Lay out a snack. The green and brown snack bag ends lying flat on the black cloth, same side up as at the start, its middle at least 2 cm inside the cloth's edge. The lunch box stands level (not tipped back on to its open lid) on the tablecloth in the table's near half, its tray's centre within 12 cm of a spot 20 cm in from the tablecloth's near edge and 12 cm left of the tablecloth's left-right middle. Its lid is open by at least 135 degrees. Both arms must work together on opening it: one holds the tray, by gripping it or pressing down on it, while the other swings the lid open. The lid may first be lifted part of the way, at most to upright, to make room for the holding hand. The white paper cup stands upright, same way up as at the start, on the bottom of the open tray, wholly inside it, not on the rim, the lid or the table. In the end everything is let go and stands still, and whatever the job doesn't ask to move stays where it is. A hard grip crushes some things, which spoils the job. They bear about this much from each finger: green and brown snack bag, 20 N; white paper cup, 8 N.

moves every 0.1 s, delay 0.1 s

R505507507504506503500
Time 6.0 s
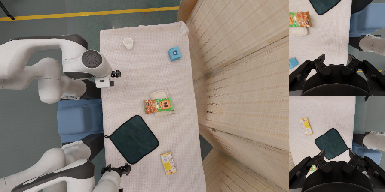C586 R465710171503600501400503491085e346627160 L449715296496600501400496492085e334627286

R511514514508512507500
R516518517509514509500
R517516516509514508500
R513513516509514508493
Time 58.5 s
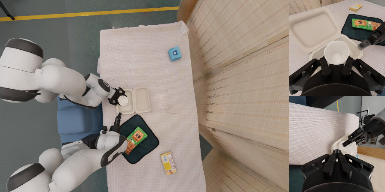C586 R456773239515559579512419558002e411626178 L462776263555574462444499417059e394623282

L501501501500500500508
hold
hold
hold
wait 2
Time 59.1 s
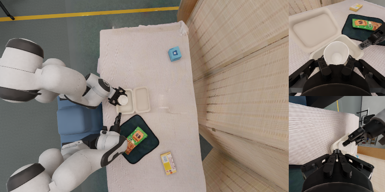C586 R456773239515559579512419558002e410626177 L463776263555574462444500417068e394623283

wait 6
R500490499 L494492504
R500480498 L488484508
R497469490500500500514 L483475511
R494467484500500500513 L482472511
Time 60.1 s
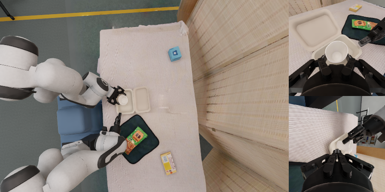C586 R456768238516559580512419557003e405624176 L460772265555574462444500417068e387622285

R494469479500500500524 L481468512
R495470480500500501515 L479463513
R495470481500500501527 L478458513
R494470481500499500520 L477459511
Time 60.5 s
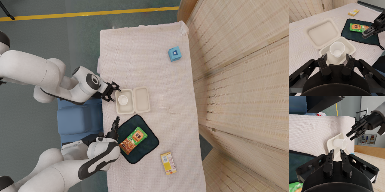C586 R455755230516559579512419557026e386620169 L453758271556574463444500417068e364621295

R496483488500499500512 L486477505
R498495496 L493494500e493512534
R499503501 L499502499
L500502499
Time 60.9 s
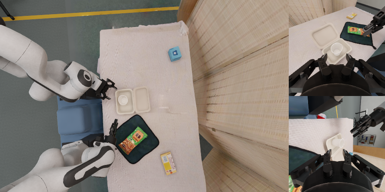C586 R454749227515559580511419558042e374620165 L448750273556574462444500417068e348628317

hold
hold
hold
hold
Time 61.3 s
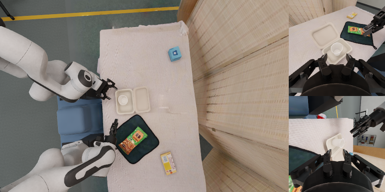C586 R454749227515559580511419558042e375620165 L448750273556574463444500417068e349627316

hold
hold
hold
hold
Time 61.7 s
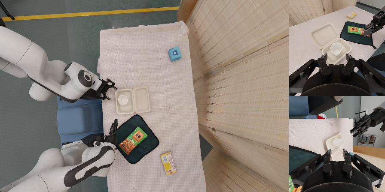C586 R454749227515559580511419558042e375620165 L448750273555574462444500417068e349627316

hold
hold
hold
hold
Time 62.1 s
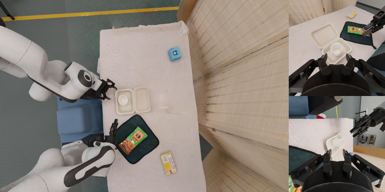C586 R454749227515559580511419558042e375620165 L448750273555574462444500417068e349627316

hold
hold
hold
hold
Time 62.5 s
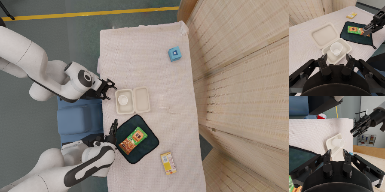C586 R454749227515559580511419558042e375620165 L448750273555574462444500417068e349627316

hold
hold
